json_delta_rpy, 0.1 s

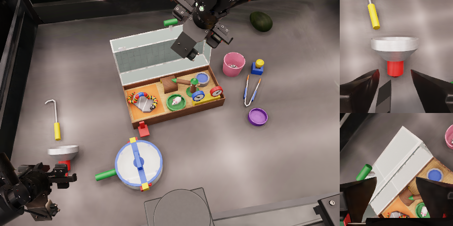R 521 -153 234, 54 -1 -84, -63 -66 -41, 61. L 290 283 62, 55 -20 -81, -23 -97 9, 48. Camera 32 38 713, 47 -11 -88, -24 -97 0

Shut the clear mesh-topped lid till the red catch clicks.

{"right": {"position": {"x": 4.5, "y": 4.2, "z": 0.2}, "rotation": {"roll": 0.5, "pitch": -0.6, "yaw": -0.4}, "grip": 0.74}, "left": {"grip": 0.58}}
